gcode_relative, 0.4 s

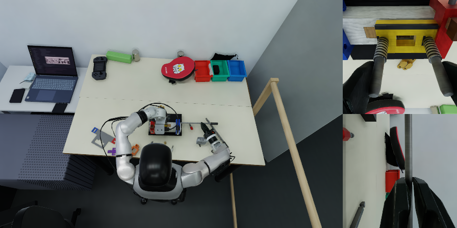R 349 -232 81, 86 51 0, -1 0 100, 8. L 337 14 136, 26 1 -97, -2 100 0, 70. Camera -155 -40 1126, 48 0 -88, 3 -100 2

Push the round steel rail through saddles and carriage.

T1 G91 G1 X0.1 Y7.3 Z0.0 A0.0 B0.0 C0.0 S0.0
T2 G91 G1 X0.0 Y0.0 Z0.0 A0.0 B0.0 C0.0 S28.9
